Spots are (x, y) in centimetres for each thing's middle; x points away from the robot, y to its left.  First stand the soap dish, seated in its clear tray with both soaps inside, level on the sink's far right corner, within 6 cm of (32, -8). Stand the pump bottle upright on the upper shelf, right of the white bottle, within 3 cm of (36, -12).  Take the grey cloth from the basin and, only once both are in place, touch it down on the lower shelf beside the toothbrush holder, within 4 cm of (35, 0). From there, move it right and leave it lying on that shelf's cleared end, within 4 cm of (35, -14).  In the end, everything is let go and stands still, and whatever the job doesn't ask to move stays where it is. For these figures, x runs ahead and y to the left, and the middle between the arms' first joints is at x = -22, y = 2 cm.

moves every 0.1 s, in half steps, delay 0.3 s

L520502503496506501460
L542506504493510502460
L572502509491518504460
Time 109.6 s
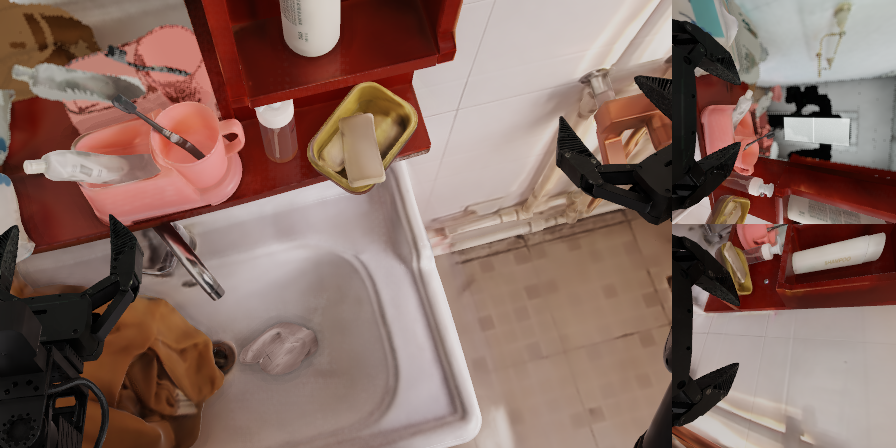C572 R569681351454526585588496548095e588712235 L432684317488525596599500512095e451715198

L592508512486522505460
L601502516486526507465
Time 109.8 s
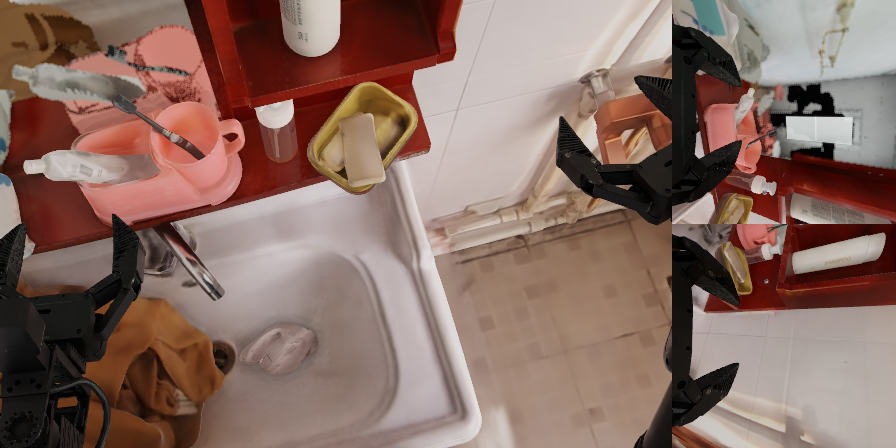C572 R569681351454526585588496548095e588712235 L436685318491528596600501509075e450715200

L608508514484528508475e395458569
L603514515477526509487e388444588
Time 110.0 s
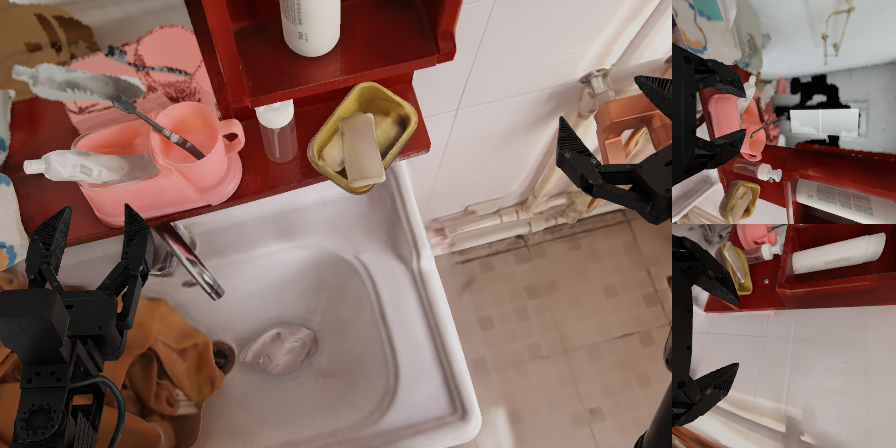C572 R569681351454526585588496548095e588712235 L445686319498532595600502501049e448714204

L620512513475530510495e408436609
L639512513473536510500e429430623
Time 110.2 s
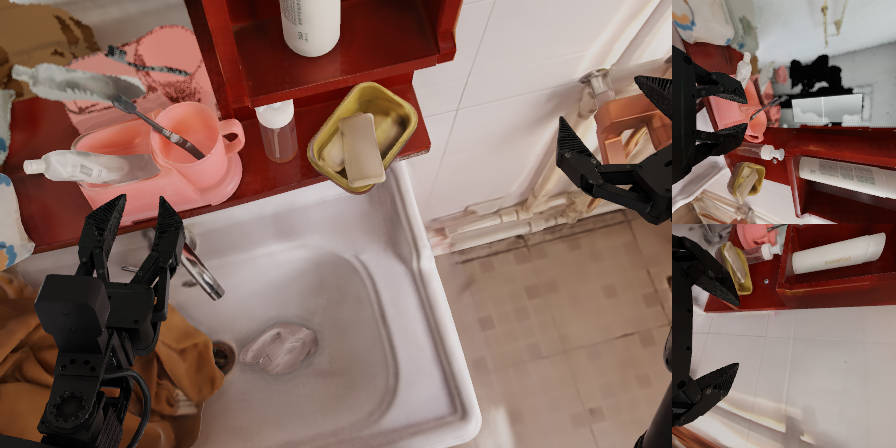C572 R569681351454526585588496548095e588712235 L455687320506535594600504492028e443712208

L645514513470538511500e442424628
L641518520472536514500e459416628
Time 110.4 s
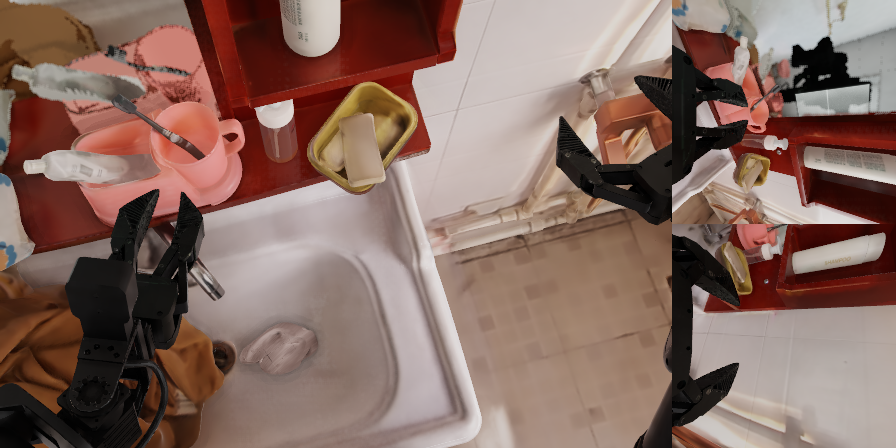C572 R569681351454526585588496548095e588712235 L464689321511540591599505486024e437709214

L625522528475530517500e480418617
L609526535479524518500
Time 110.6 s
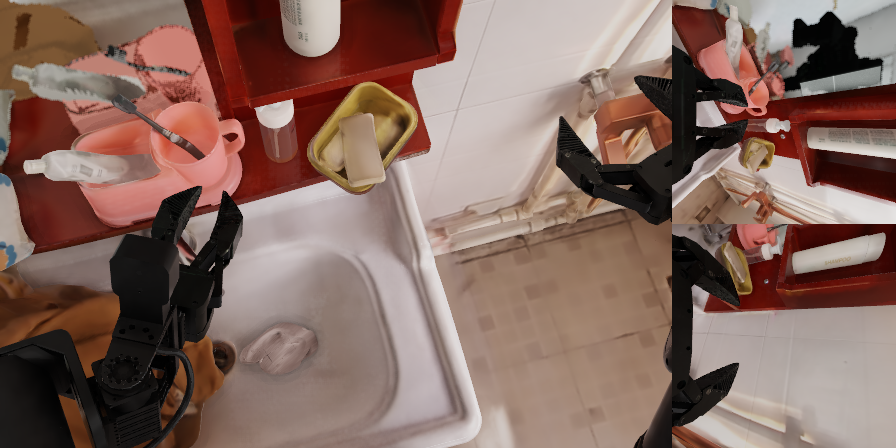C572 R569681351454526585588496548095e588712235 L477690322521548585596505474024e432703225

L599526541481520518500
L598528546480518522500e535412601
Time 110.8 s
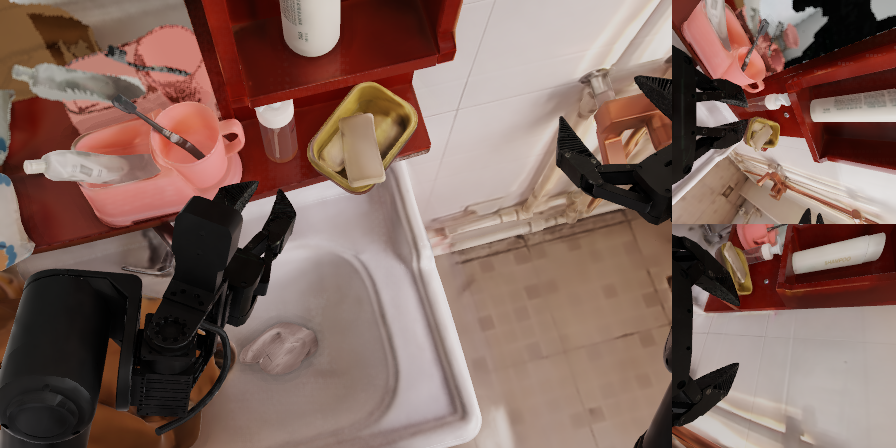C572 R569681351454526585588496548095e588712235 L491692324527557578592507462024e430696236

L593532551480516524500e542398597
L574530553484512525500
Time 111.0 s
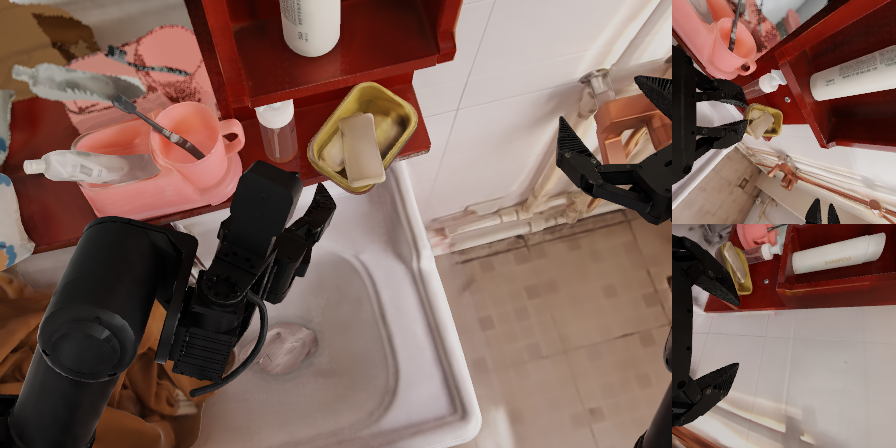C572 R569681351454526585588496548095e588712235 L501696328529564571589509456024e432688246

L564526550486508523500
L547520536488506518500
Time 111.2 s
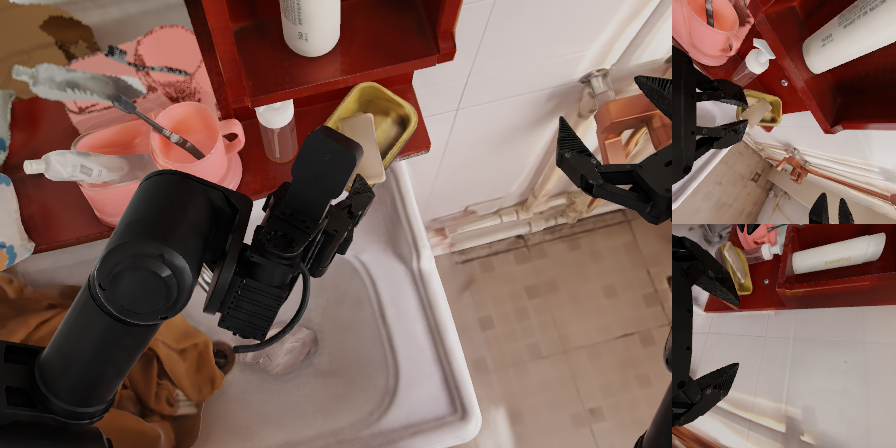C572 R569681351454526585588496548095e588712235 L511700333528572564585512449024e437680256

L535514527491504512500e531430534
L513508515496502507500e504452517
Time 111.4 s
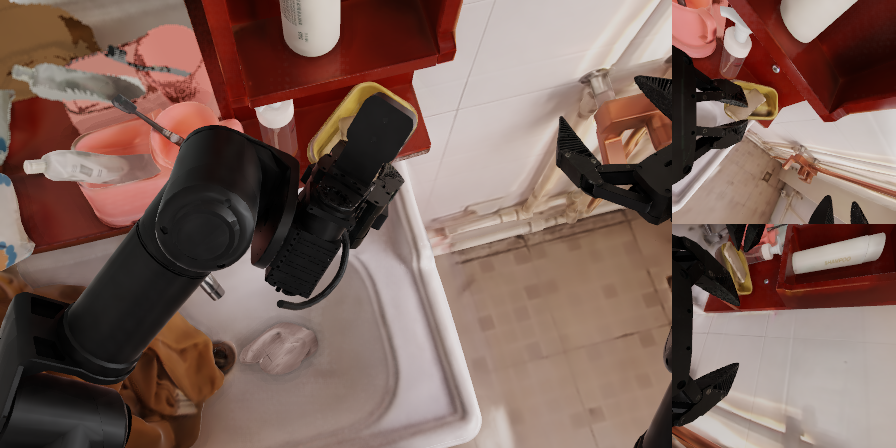C572 R569681351454526585588496548095e588712235 L517703338524577559583516446024e444672263

L496498509502500507500
L495500503
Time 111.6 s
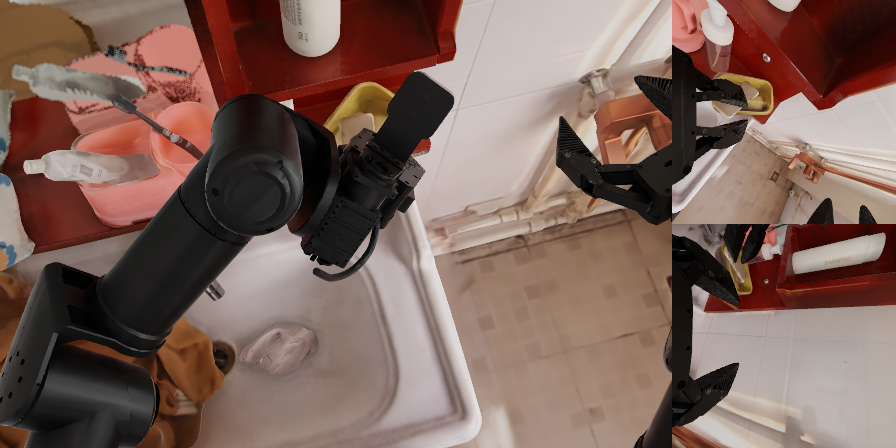C572 R569681351454526585588496548095e588712235 L522705340523580555581516444024e448666266

hold
hold
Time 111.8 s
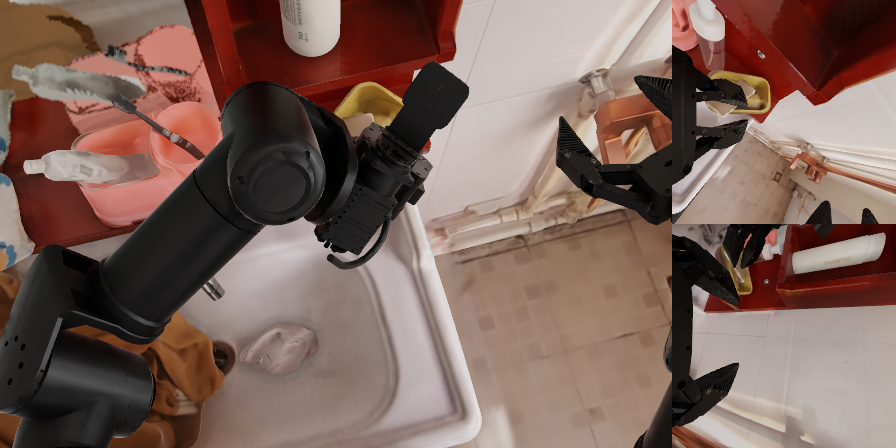C572 R569681351454526585588496548095e588712235 L522704341521580556581518444024e449663267

hold
L502518511
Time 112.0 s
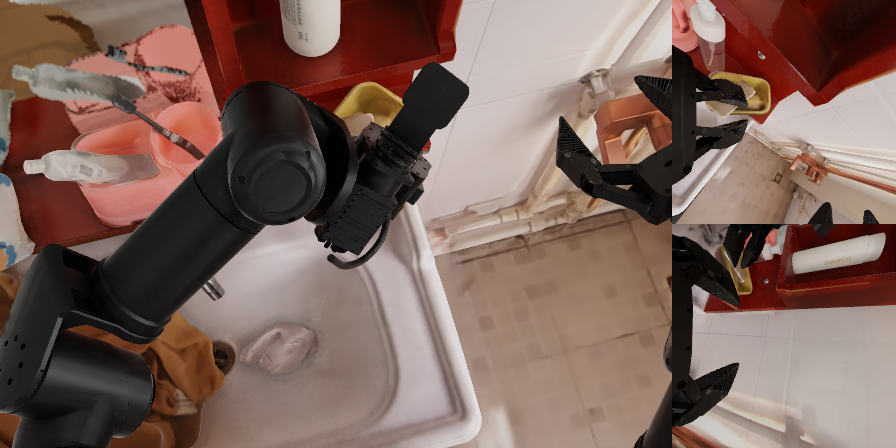C572 R569681351454526585588496548095e588712235 L522704341521580556581518444024e449663267

L505534520500502500500
L509544521498504500500
L511548521e495480505
L511542521e494474507
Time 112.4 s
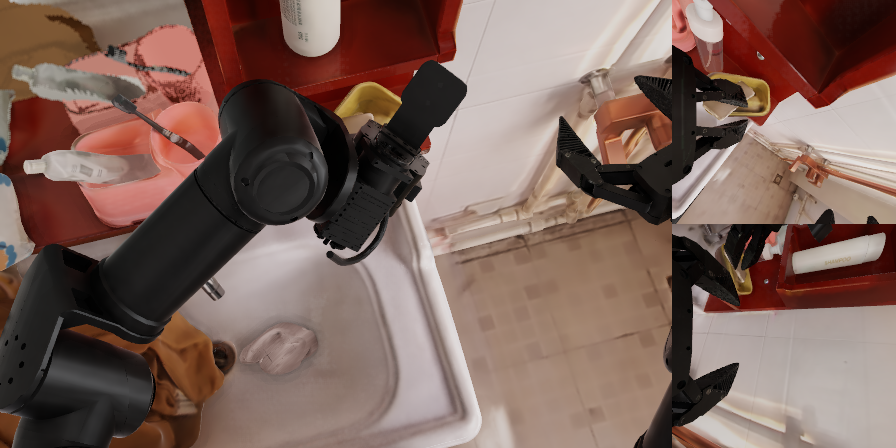C572 R569681351454526585588496548095e588712235 L522707344521580556580519443024e449663267

L500534525503502505500
L503528523
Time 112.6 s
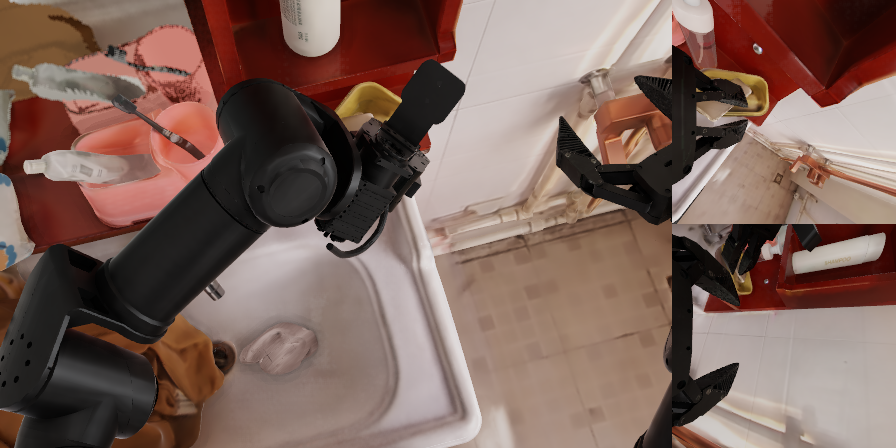C572 R569681351454526585588496548095e588712235 L525712346523581555580516442024e449662268

L508528516
L504518507500500500490
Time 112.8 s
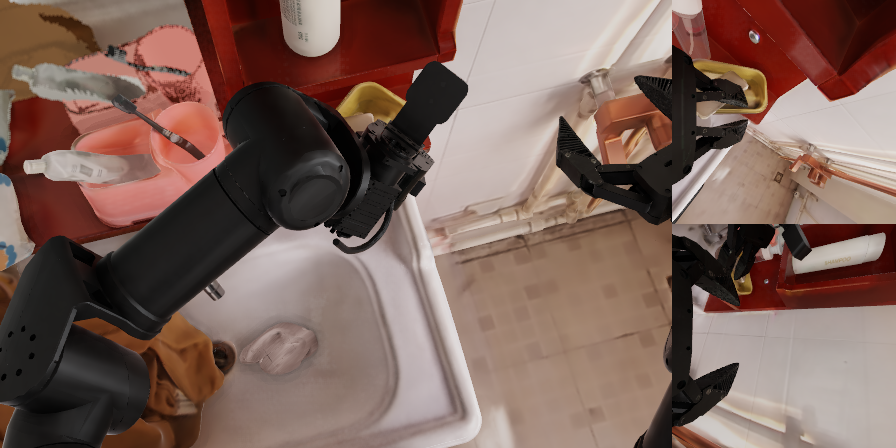C572 R569681351454526585588496548095e588712235 L524716349522580555579518442024e449661268

L501508502498500500490e497484503
L502502500498500500489e495480505
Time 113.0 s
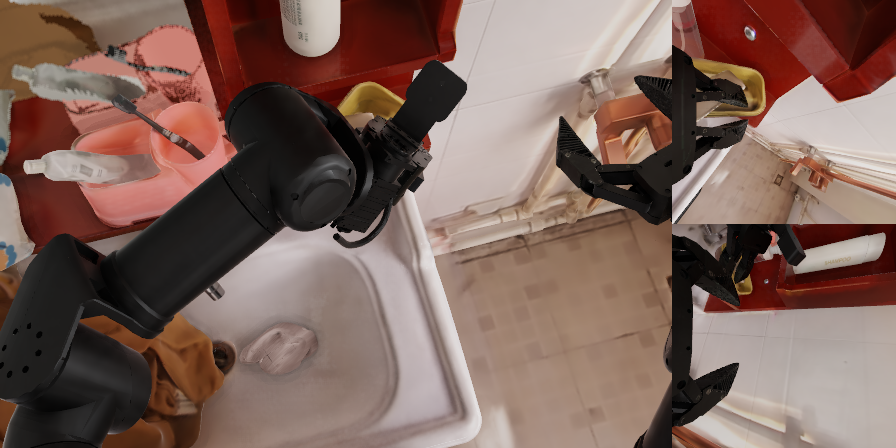C572 R569681351454526585588496548095e588712235 L525718351522580556579519442024e450660268

L495498503501500502493
L498498501502500500494
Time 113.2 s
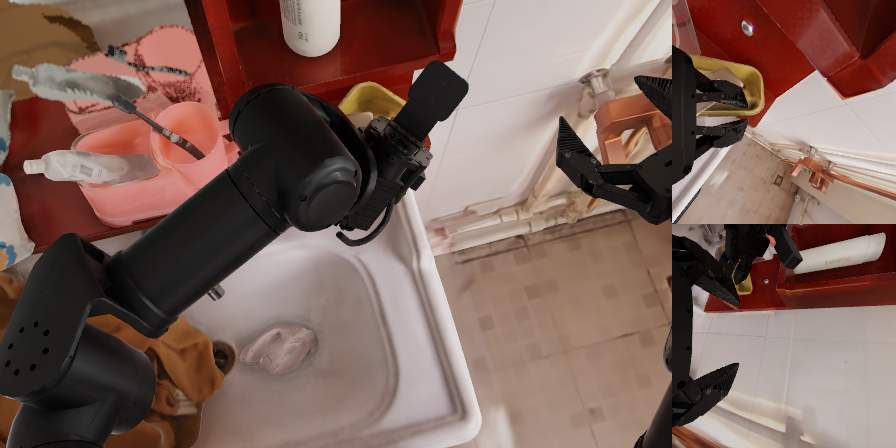C572 R569681351454526585588496548095e588712235 L526720350523581555579517441017e450659269

hold
L500502498500500500491
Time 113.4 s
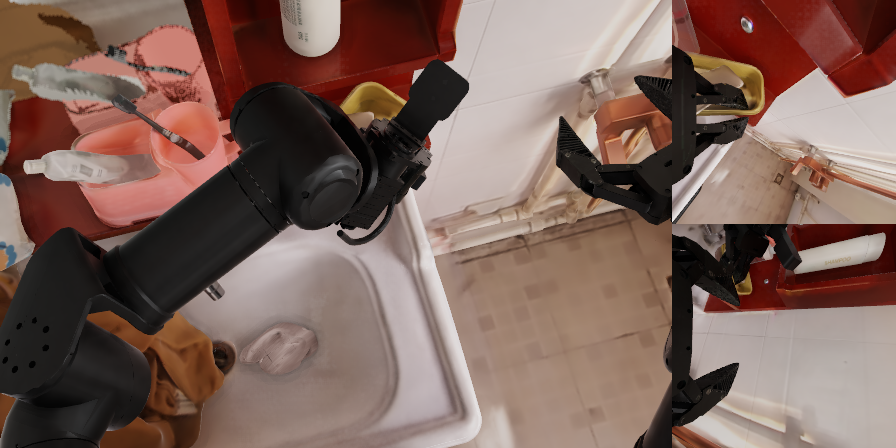C572 R569681351454526585588496548095e588712235 L525719351522581555579518441012e450658269

L500500498500500500493
L500488500500500500495e497478505
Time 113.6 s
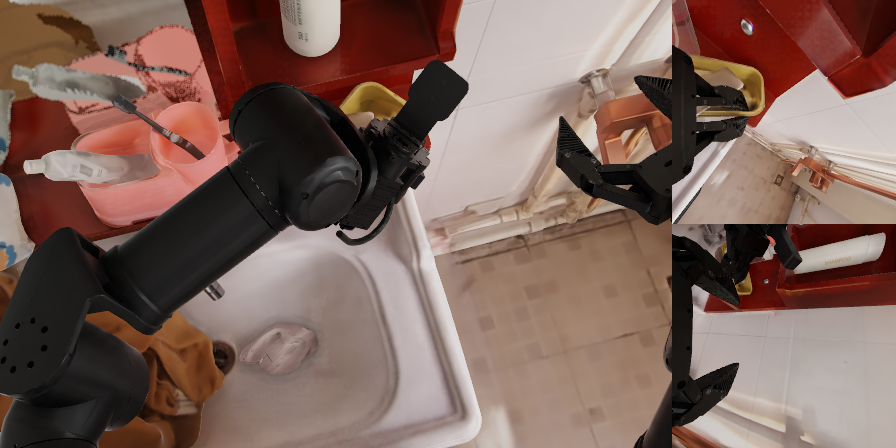C572 R569681351454526585588496548095e588712235 L525719351522580555579519441007e450658269

L500474500500500500495e497470505
L497478505501500502495
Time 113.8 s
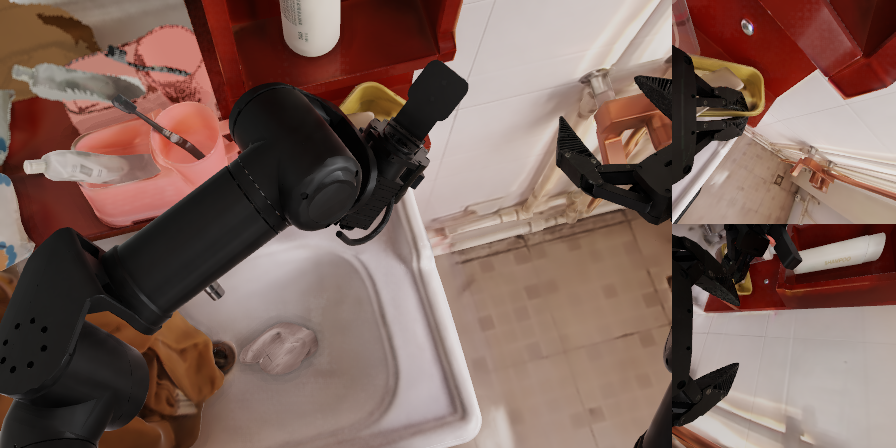C572 R569681351454526585588496548095e588712235 L525719351522580555579519441007e450658269

L497488505
L500496502
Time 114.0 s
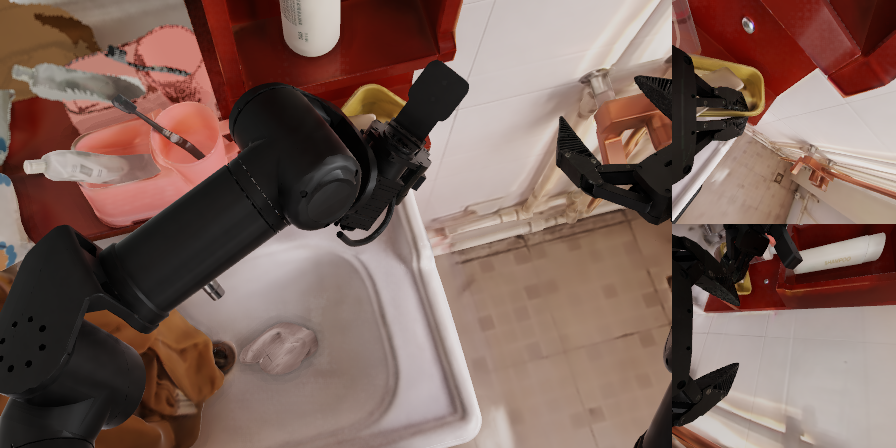C572 R569681351454526585588496548095e588712235 L526718350522581554579518441007e449656269

L502496500
L500496500
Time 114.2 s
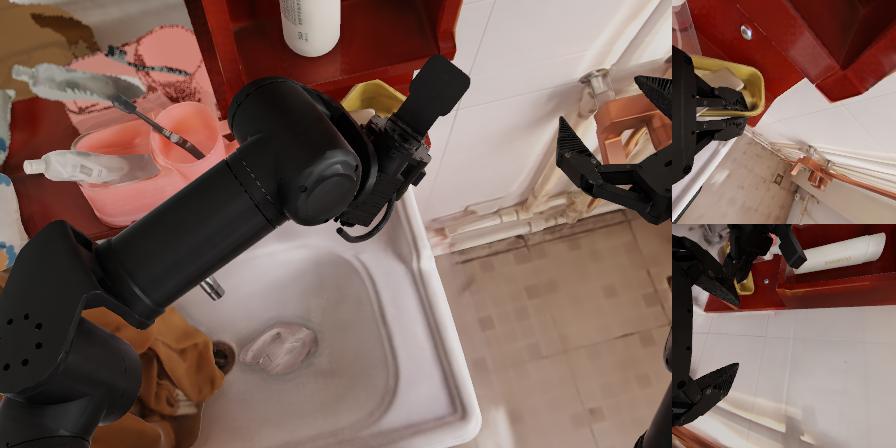C572 R569681351454526585588496548095e588712235 L525717351522581555579518442007e449655270

L500496500
hold
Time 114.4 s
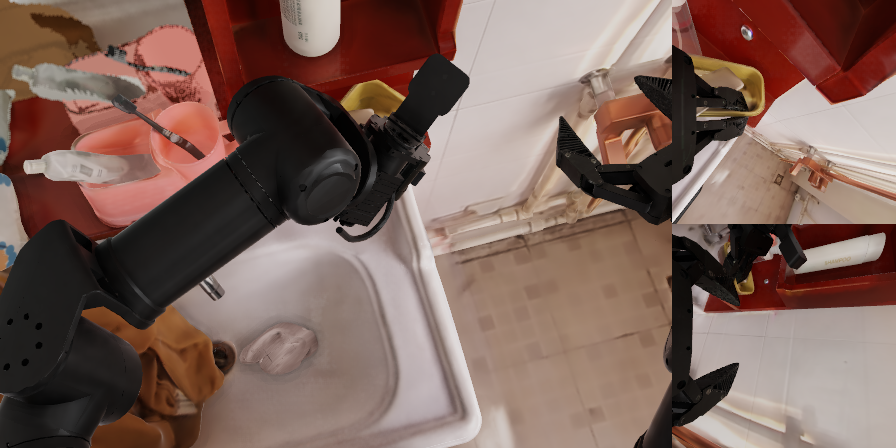C572 R569681351454526585588496548095e588712235 L525716351522581555579518442007e449655270

hold
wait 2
L505500481500506500495
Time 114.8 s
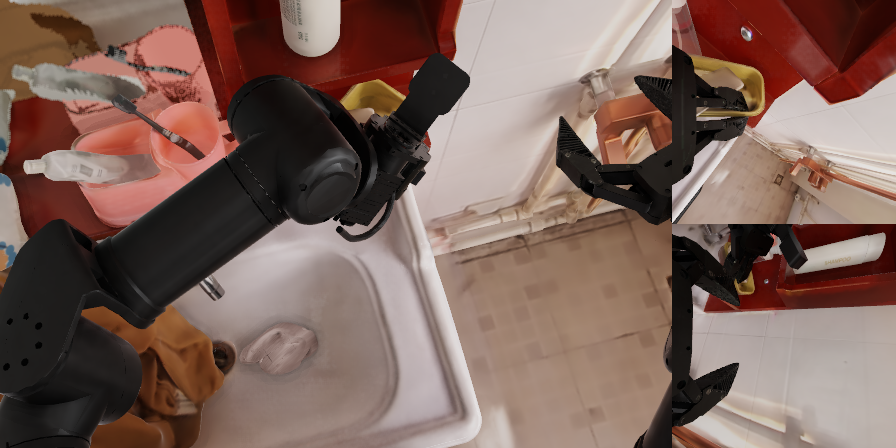C572 R569681351454526585588496548095e588712235 L525716351522581555579518442007e449655270

L507498461500514500495
L512500433500524500495
L514502415500530500495
L518504399500534500495
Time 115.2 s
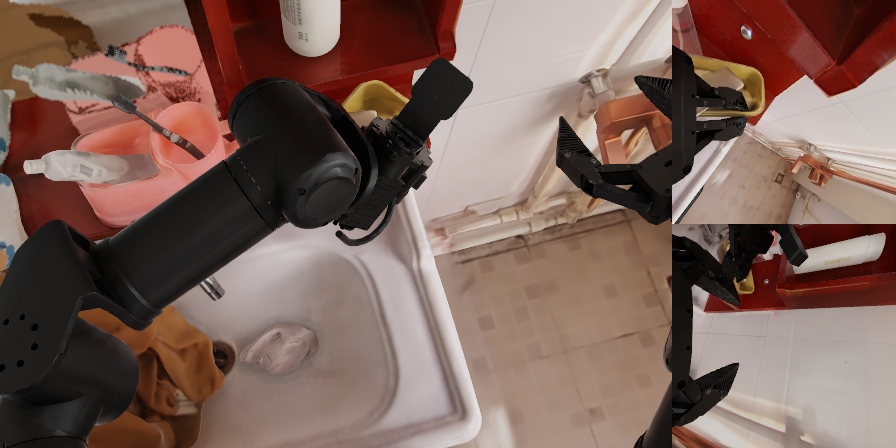C572 R569681351454526585588496548095e588712235 L526715347524580554576519438007e446655269

L518502393500536500495
L511540412498530500495
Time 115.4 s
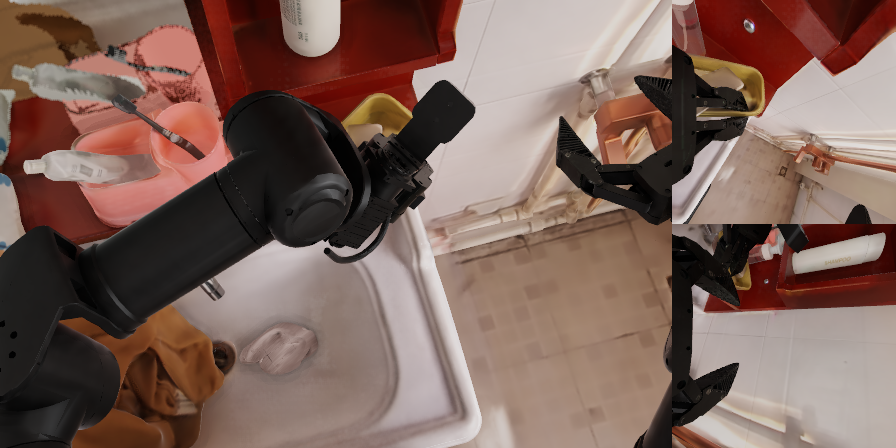C572 R569681351454526585588496548095e588712235 L528715338530580551569519430007e442656268

L505574437500522500495
L497608462498512500495
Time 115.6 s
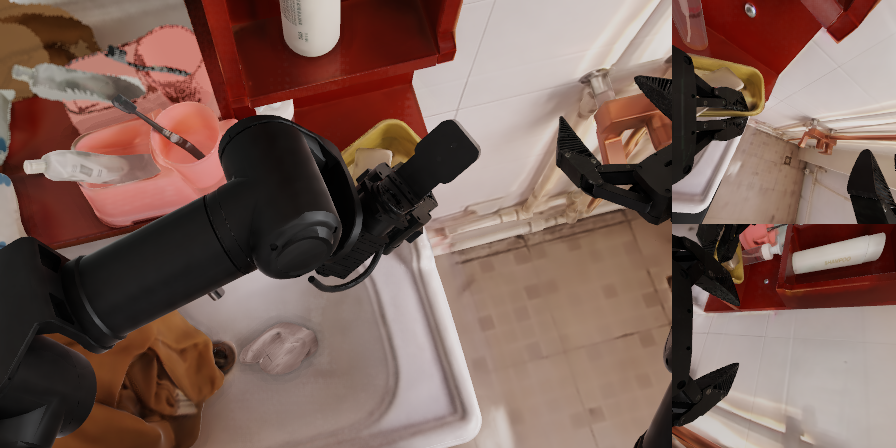C572 R569681351454526585588496548095e588712235 L530715327537580547559519421007e437657266

L496616483496506499495
L490622491
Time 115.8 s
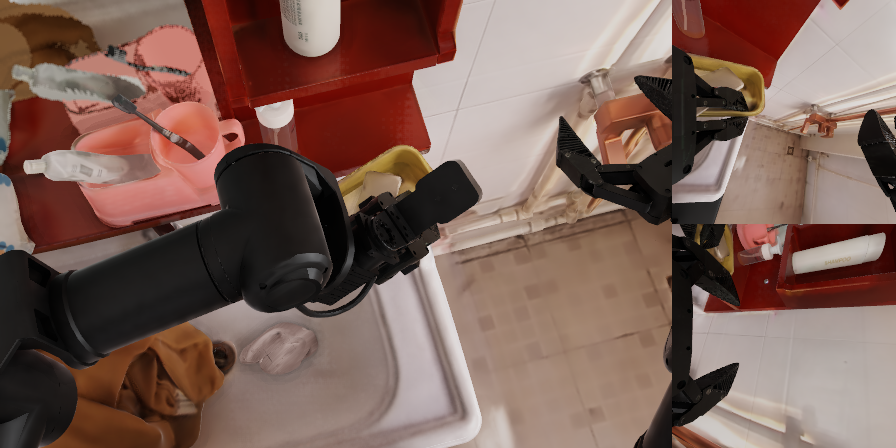C572 R569681351454526585588496548095e588712235 L530722322540580545552520417007e434660264

L491622494e504562474
L489622495498502501495e507562473
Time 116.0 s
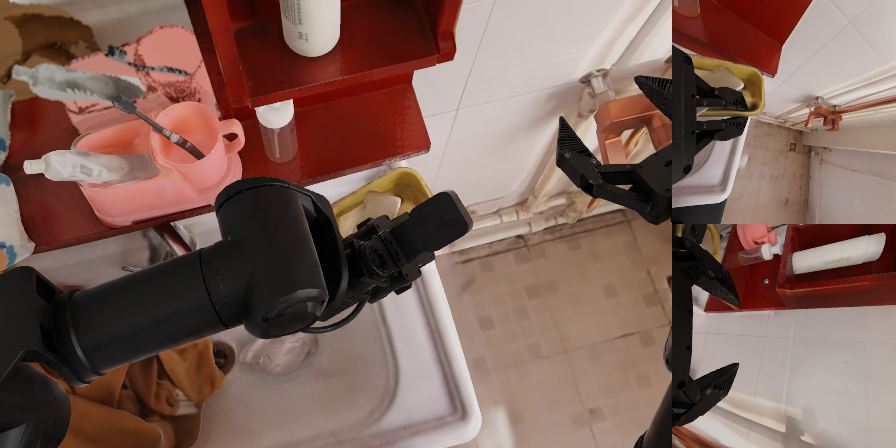C572 R569681351454526585588496548095e588712235 L530733320542580543550519416007e432664262

L491622496
L483612519
